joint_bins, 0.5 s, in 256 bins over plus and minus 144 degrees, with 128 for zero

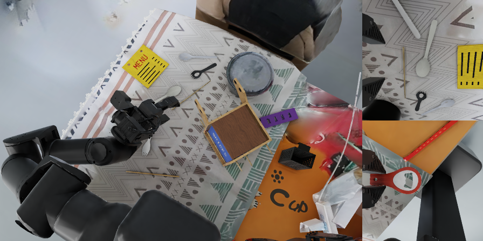R joints -105 -100 106 -134 67 -88 -7, 109 -254 150, -32 51 -80, -46 65 60, 21. L joints 7 49 -32 -150 113 -44 76, 359 168 91, 49 -25 -83, 82 -20 54, 58. Camera 164 18 1035, 19 11 -98, 49 -87 0

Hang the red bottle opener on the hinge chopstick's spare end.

150 119 121 138 107 134 136 0 74 129 88 148 160 103 134 188
